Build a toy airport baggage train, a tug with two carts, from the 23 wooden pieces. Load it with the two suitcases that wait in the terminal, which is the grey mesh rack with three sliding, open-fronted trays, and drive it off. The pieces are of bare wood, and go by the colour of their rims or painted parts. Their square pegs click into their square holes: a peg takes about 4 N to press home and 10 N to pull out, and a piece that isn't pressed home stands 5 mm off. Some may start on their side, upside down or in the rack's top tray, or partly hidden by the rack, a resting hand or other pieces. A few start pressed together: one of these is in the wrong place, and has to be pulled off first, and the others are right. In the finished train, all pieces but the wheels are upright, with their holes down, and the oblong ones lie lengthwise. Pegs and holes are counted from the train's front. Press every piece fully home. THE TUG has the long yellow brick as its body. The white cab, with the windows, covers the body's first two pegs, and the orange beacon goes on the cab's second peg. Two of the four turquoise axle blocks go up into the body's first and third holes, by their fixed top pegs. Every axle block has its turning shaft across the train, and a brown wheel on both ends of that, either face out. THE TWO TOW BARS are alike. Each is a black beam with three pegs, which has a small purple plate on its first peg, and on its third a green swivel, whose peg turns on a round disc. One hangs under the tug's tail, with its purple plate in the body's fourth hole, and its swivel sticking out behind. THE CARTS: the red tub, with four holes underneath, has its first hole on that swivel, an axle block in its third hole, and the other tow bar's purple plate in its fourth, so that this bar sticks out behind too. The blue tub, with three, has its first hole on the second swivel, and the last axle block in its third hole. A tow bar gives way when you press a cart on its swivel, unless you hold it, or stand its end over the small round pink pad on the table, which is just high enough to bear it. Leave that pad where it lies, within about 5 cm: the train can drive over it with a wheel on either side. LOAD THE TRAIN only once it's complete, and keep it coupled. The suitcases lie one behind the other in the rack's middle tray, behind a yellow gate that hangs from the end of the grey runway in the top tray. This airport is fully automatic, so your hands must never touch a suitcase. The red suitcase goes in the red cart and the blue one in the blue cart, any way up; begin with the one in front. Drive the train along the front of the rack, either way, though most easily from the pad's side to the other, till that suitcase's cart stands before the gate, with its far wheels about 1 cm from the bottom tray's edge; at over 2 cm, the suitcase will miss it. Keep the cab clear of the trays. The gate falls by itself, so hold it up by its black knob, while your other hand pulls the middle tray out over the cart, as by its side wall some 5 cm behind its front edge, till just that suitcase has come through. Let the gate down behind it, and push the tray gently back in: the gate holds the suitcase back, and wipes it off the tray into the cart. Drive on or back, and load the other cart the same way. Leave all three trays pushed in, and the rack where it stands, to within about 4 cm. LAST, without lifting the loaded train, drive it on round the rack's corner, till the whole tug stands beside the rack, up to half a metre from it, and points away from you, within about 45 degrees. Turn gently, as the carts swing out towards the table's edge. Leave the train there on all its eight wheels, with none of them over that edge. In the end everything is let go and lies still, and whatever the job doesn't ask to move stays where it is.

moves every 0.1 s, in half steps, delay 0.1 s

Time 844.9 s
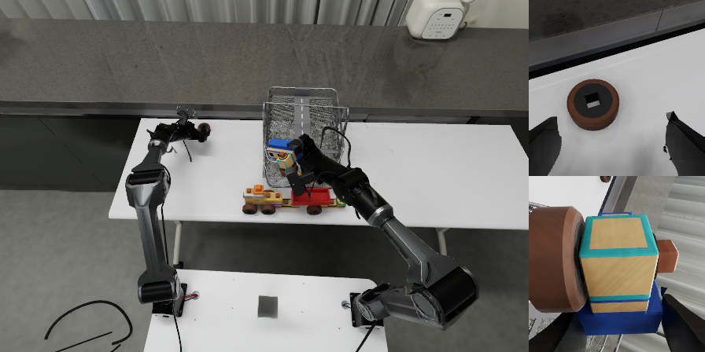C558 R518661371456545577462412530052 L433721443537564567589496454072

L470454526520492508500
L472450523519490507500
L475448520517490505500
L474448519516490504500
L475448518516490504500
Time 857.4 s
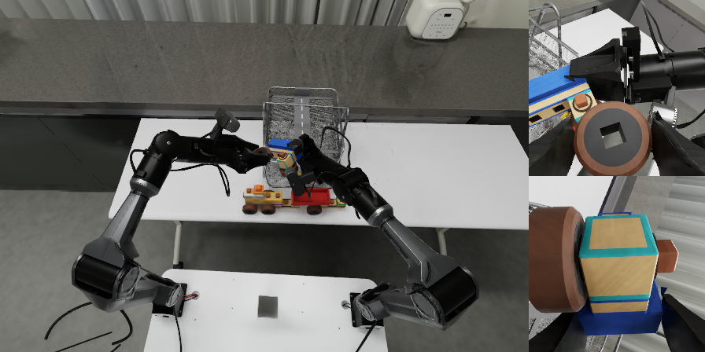C558 R518661371456545577462412530052 L497640351588543522539463416051

L515520519486500495490
L515520519486500495490
L516520521486500495490
L516520521486500495490
L515518522486500495490
L515518522486500495490
L515518522486500495490
L515520522486500495490
L515518522487500493490
L513520521487500496490
L510522521489500497490
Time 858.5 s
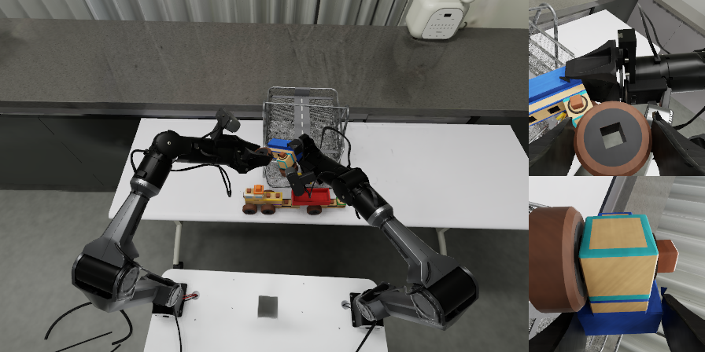C558 R518661371456545577462412530052 L498639351588541522538461416051

L510522521489500497490
L510522521490500499490
L510522521490500499490
L510522521490500499490
L510522521490500499490
L510522521490500499490
L508518518491500497490
L506510511
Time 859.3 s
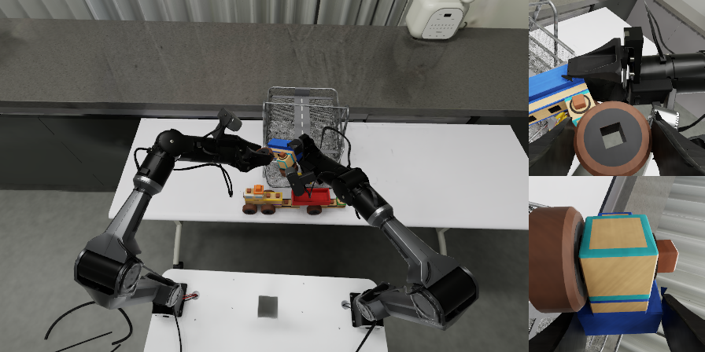C558 R518661371456545577462412530052 L499641352589542520538459417051

L503502506
hold
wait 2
L506504511
L515508519501502499490
L523512533503504497490
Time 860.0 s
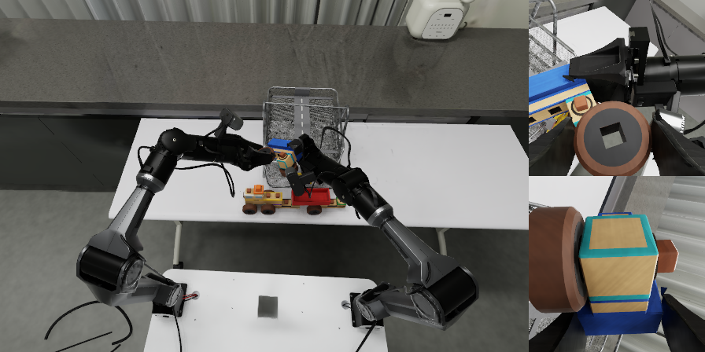C558 R518661371456545577462412530052 L500643354589542519538457418051

L531512540507506496490
L531510540507506496490
L528506535507506496490
L525502526507504496490
L516494512506504497490
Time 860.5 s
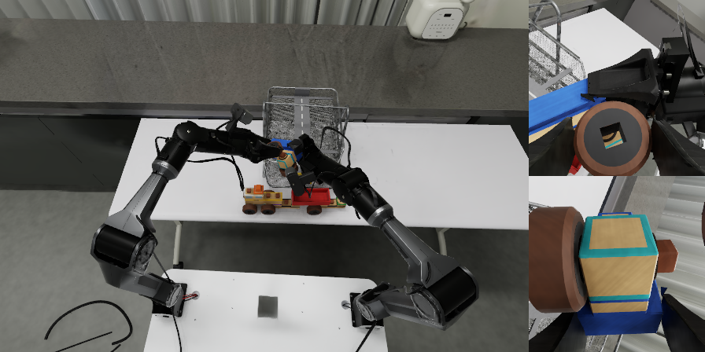C558 R518661371456545577462412530052 L505648363590540517535457417051

L513492507506504497490
L510490504504504496490
L511490503504504496490
L508488500506504497490
L508490494506504497490
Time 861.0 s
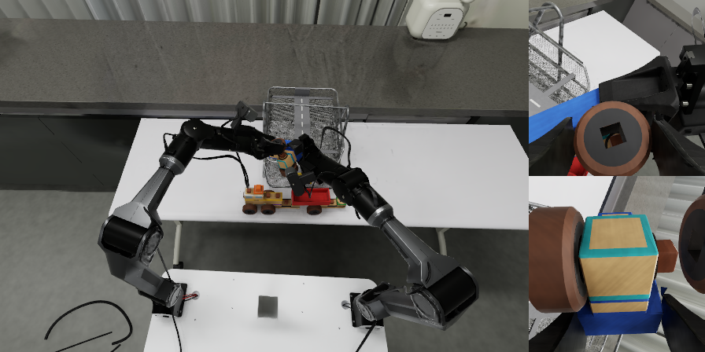C558 R518661371456545577462412530052 L507650367591539517534457416051

L508492488506504497490
L507494484
L505500483
L504498484
L501492484
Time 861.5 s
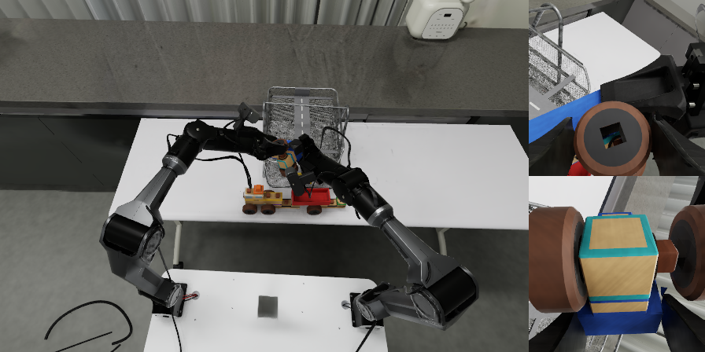C558 R518661371456545577462412530052 L509651367591538517533458415051

L501486484
L501486484
L501486484
L501486484
L500486483
L500486483
L500486486
L500486486
L500486486
L500486486
L500486486
L498486487
L498486487
L498486487
L498486487
L498486487
L498486487
L498488487
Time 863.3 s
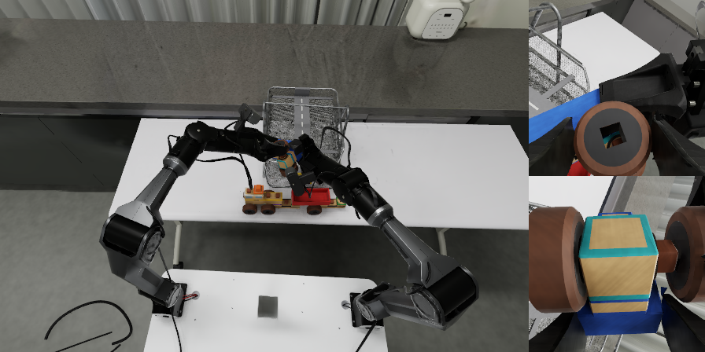C558 R518661371456545577462412530052 L509651366591538517533458415051

L498492490
L500498494
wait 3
L500500497497500500490
L500502497
L501504496
L501506496
L501506496
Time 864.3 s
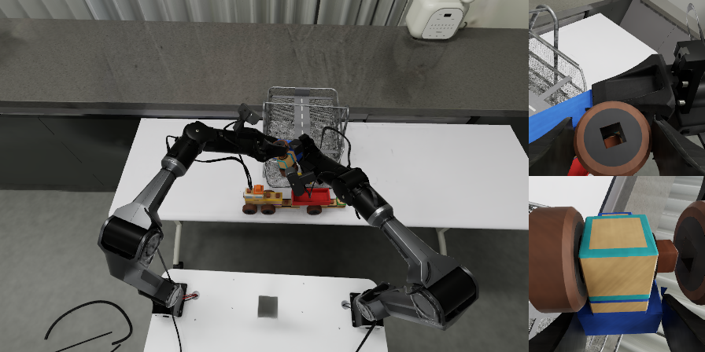C558 R518661371456545577462412530052 L509650365591537517532459415051

L503506497
L503504500
L503504500
L501504501
hold
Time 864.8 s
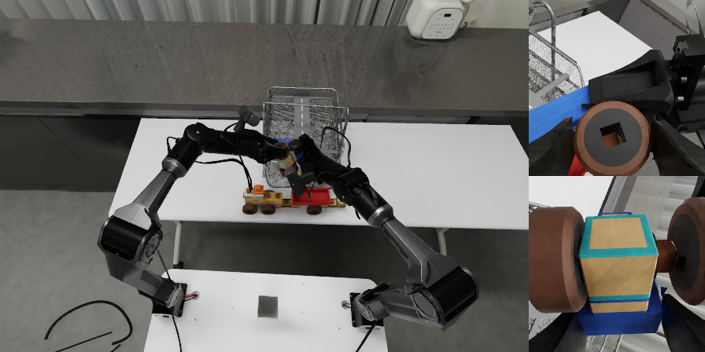C558 R518661371456545577462412530052 L509651364591537516532458415051

hold
hold
hold
hold
hold
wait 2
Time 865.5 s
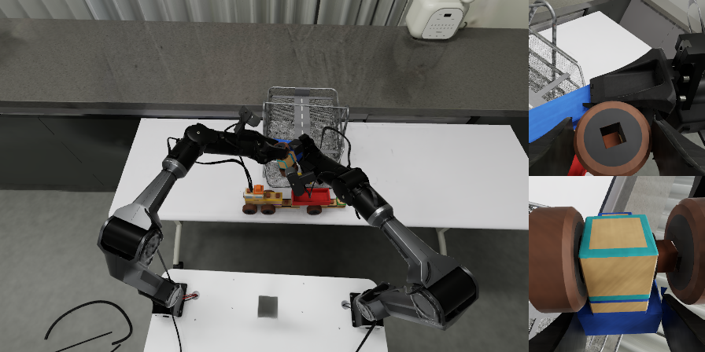C558 R518661371456545577462412530052 L509651364591537516532458415051

hold
hold
hold
L500500503
hold
hold
hold
L501502501
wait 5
L501504501
L501504501
L501506501
L501506501
L503508500
L503510500
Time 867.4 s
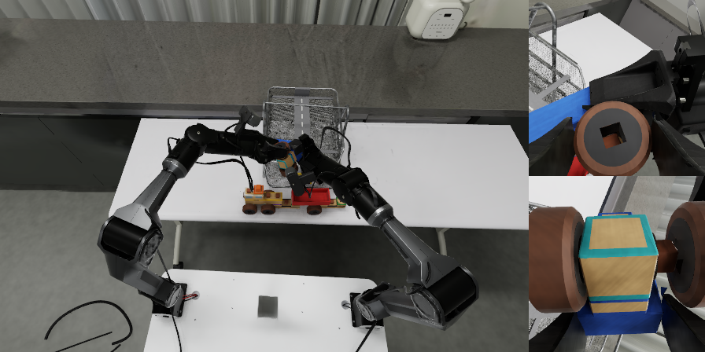C558 R518661371456545577462412530052 L510651364592537517532459415051

L503512500
L500510500
L501510499
L501510499
L501508499
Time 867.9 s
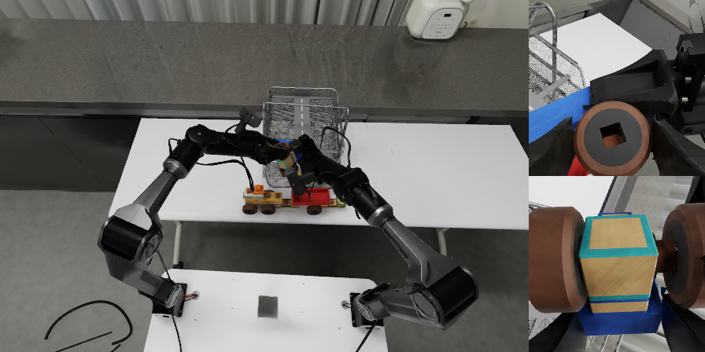C558 R518661371456546577462412530052 L510652364592537517532459415051

L501508499
L501508499
L501508499
L501506499
L501506499
L501506499
L501506499
L501506499
L501506499
L501506499
L501506499
L501504499
L500504497
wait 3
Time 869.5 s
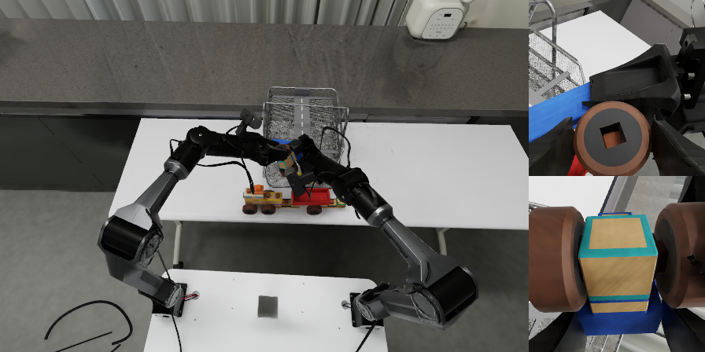C558 R518661371456546577462412530052 L510653364591537517532458415051

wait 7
R499484501504500504490 L501510496499504504490
R494466503509500508490 L503524491496506507490
R493450504513500512490 L504534487495506509490
R493440504516500515490 L504544484493508510490
R493440504516500515490 L504544484492508512490
R493432504519502518490 L505550483490510513490
R496426504520502519490 L504554482490510513490
R496422504522502521490 L504558482489510514490
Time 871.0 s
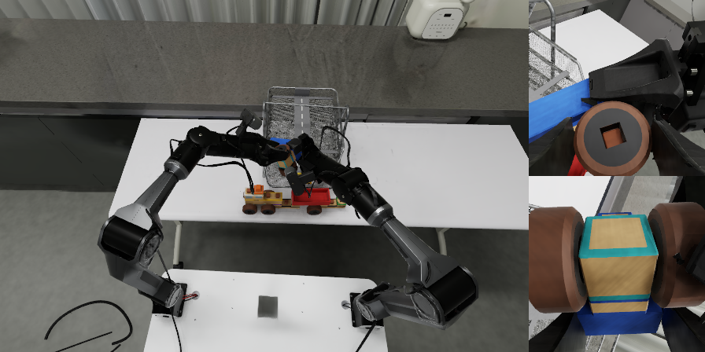C558 R517660371455544577462412529052 L510653364591537516532458415051

R494418506523502522490 L505560480489512514490
R494416506522502524490 L505562480488512516490
R496416504522502524490 L504562482485512513490
R496416504523502522490 L502560483482512513490
R497416506522504521490 L505562480485510510490
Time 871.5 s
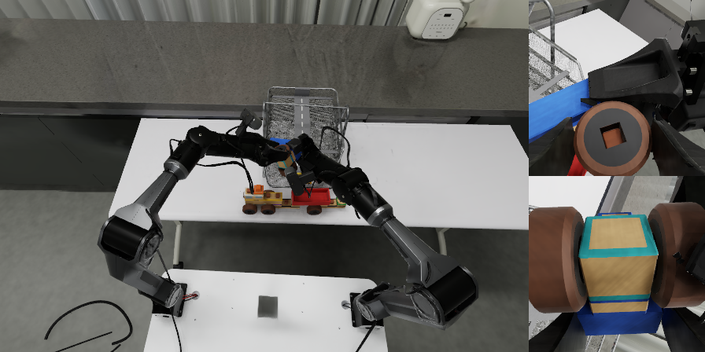C558 R517660371454544577463412528052 L510653364591538515531459414051

R497416506522504521490 L507562479489508509490
R497416506523504522490 L508562480492508514490
R497416506522504524490 L508560480493508519490
R497414506522504524490 L505560483489510520490
R496414507522502524490 L504560484485512522490
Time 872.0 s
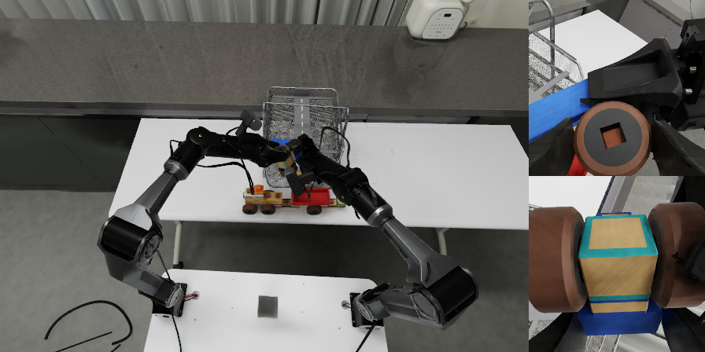C558 R517660371455544577462412529052 L510654364591537516531460414051

R496414504523502522490 L502560483485510516490
R496416504522502521490 L504562482486508512490
R497416506523502519490 L505562483486508512490
R497416506523502519490 L505562483486508512490
R497416506523502519490 L504562484486508512490
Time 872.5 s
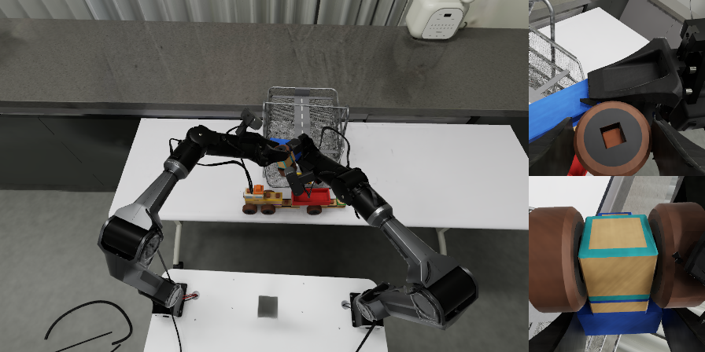C558 R517660371454544577463412529052 L510653364591539515532460414051

R497416506523502519490 L504562484486508512490
R497416506523502519490 L505562483486508512490
R497416506522504521490 L505562483485508513490
R497416506523504522490 L504562484485508513490
R497416506523502522490 L504562484485508513490
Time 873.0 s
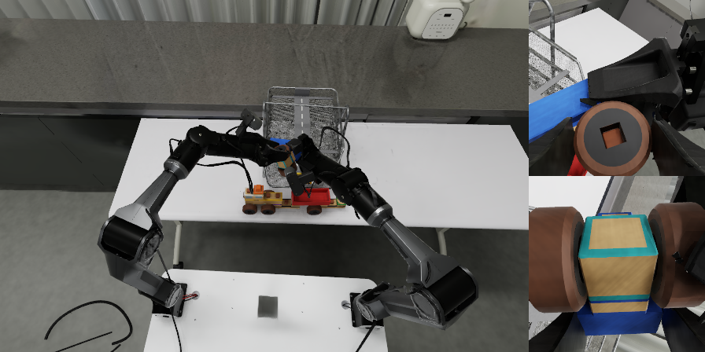C558 R517660371455544577463412529052 L510653364591538515531460414051

R497414506523502522490 L505560483488508513490
R497416506523502519490 L505560483488508513490
R497416506522504521490 L505562483485508513490
R497414506522504521490 L505560483485508513490
R497414506523502522490 L505560483485508513490
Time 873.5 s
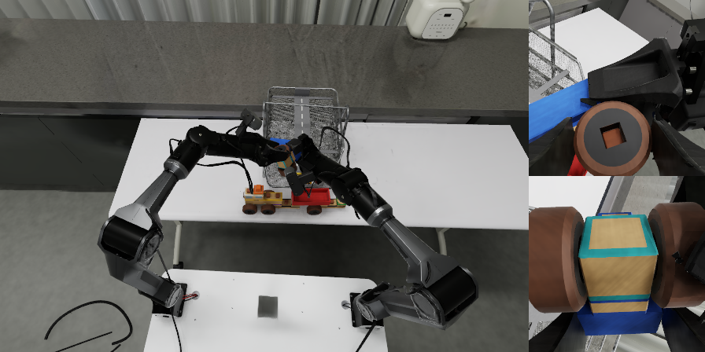C558 R517660371455544577463412529052 L510653364591538515531460414051

R497416506523502522490 L505560483488508513490
R497416506523502519490 L505560483488508513490
R497414506522502521490 L505560483488508513490
R497414506523502522490 L505562483485508513490
R500438506517502514490 L504546487489506509490
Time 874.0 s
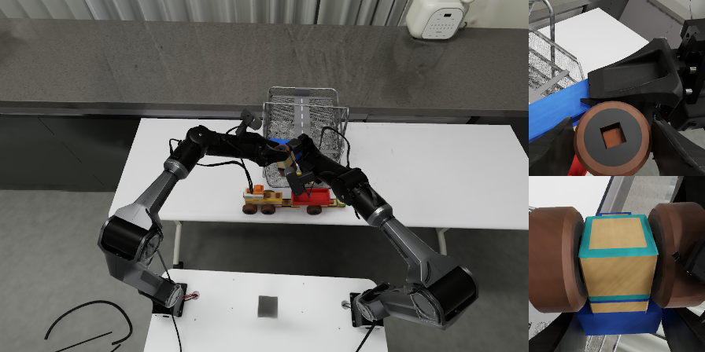C558 R517660371454544577463412529052 L510653364591538515531460414051

R502458504512502508490 L505532491490504504490
R502470504507502507490 L506524494492502503490
R502470504507502507490 L506526494492502503490
R503478503504502504490 L503518497493500502490
R503488500504502501490 L503512500494498500490
R503494500503502500490 L501508501
R503498500500502500490 L501504501496498499490
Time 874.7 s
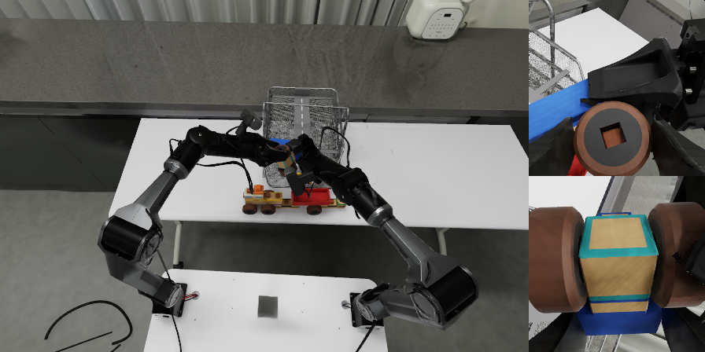C558 R517660371454544577463412529052 L510653364591538515531459414051

R503504500499500499490 L501500501
R504510498497500497490 L500496503497496497490
R504514498496500496490 L499492504497496494490
R506518497496500493490 L499490507497496494490
R506518497496500493490 L500490506498496496490
R504518498494500494490 L500490503498496496490
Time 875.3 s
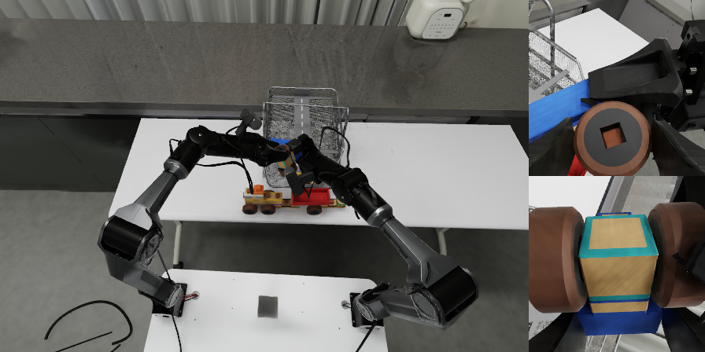C558 R517660371455544577463412529052 L510653364591538515531459414051

R504518498494500494490 L500490503
R506518497494500494490 L502490504
R504518498494500494490 L502490504498496496490
R504518498494500494490 L500490503
R504518498494500494490 L499490504498496496490
R504518498494500494490 L499490504498496496490
R504518498494500494490 L500492503
R504516498494500494490 L500492503
R504516498496500496490 L502490504
R504514498 L502490504
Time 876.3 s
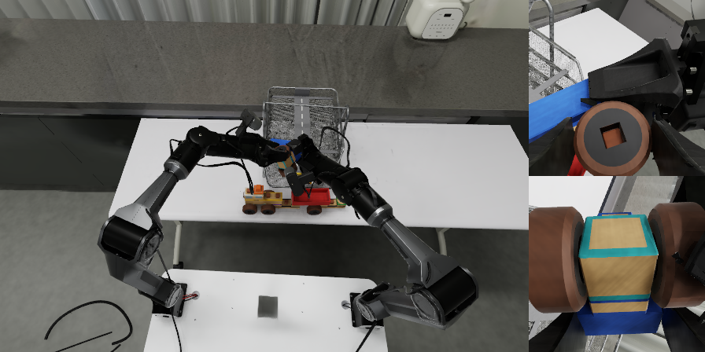C558 R517660371455545577463412530052 L510654363591538515531458415051

R503512500 L502488504
R503514500 L502488504
R503514500 L500488506
R503512500 L500488506
R503512500 L500488506
R503514500 L502488504
R503514500 L502488504
R503514500 L500490506
R503514500 L500490506
R503512500 L500490506
R503512500 L502490504
R503512500 L502490504
R503512500 L499490504
R503512500 L499490504
R503512500 L500490506
R501512499 L500490503500496497514
R503510500 L500490503500496497511
R503510500 L500490503500498497507
R501494501 L499494501
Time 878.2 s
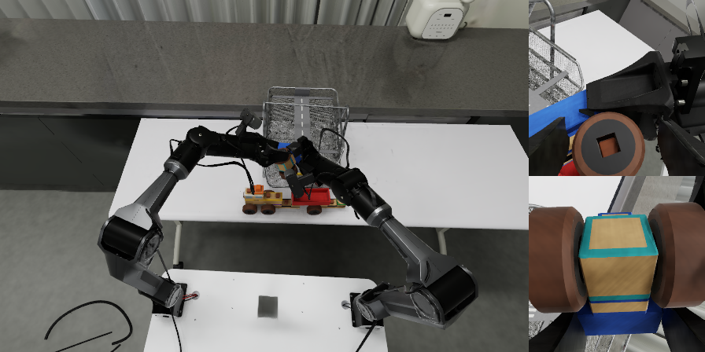C558 R518664370456549575460414533052 L510653364592537516532457415061

R499484501506500503490 L499496501
R497482503506500503490
R497482503506500506490
R497482503506500506490
R497482503506500506490 L486496498
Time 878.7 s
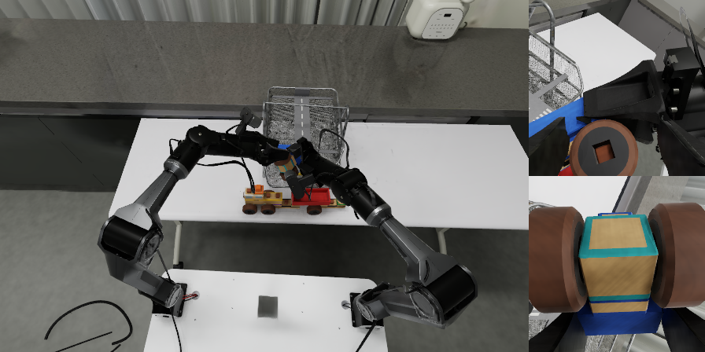C558 R518665370457550575459415533052 L510652364592536516532457415061

R497480503506500506490 L474492495
R497480503506500506490 L457486490
R497480503504500507490 L447482483
R496480502504502507490 L446486482506502506500
R496480502504502507490 L449492484513504510500
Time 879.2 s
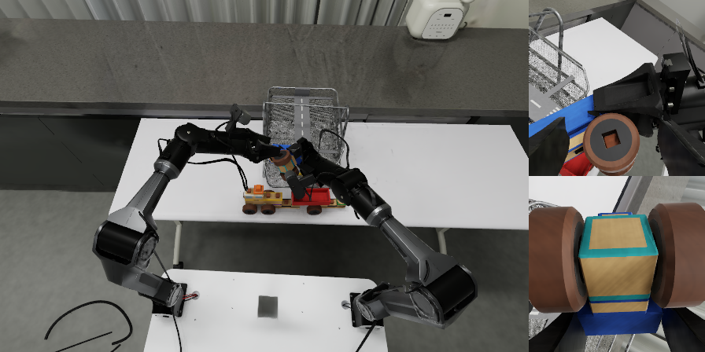C558 R518665370457550575458415532052 L503648364592535519533458415061

R499478504497504511490 L453500491524504518500
R500476506489506514490 L457506495535506525500
R500474508476510522490 L458508501539504529510
R499472507470512526490 L458504504539504529510
R496482504465512531490 L455502504540504530506
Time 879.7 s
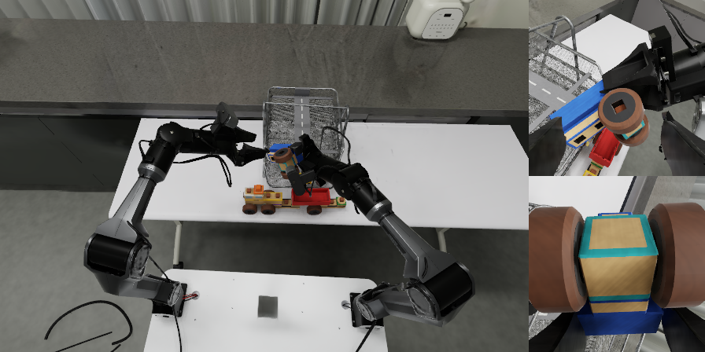C558 R519664371457557570465418545052 L493646363587542525535482408070

R492494500464510535490 L453502505539504532500
R487500499466508536490 L452502510539504532500
R483500498464508538490 L451504511538502533500
R479492496466504539490 L449504513538500533500
R476486494466504539490 L448502514538500533500
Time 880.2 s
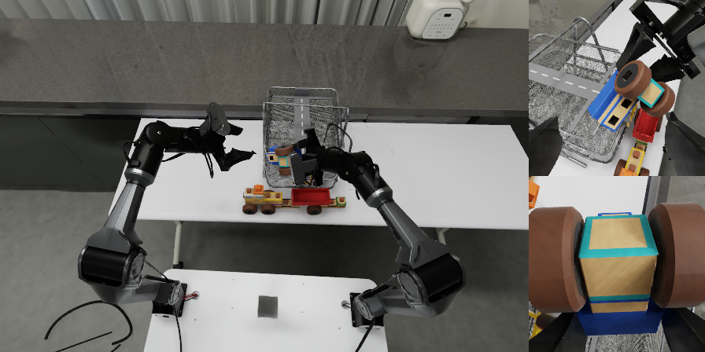C558 R519668372451565559482427565052 L485644364581549533532510406071

R473480491467502540490 L462508516535506533500
R470476488467500543490 L476516519532510530500
R469482487469498545490 L508538524525518526500
R466486487471496545490 L535554527519526521500
R470486488478494537490 L540554530513522515500
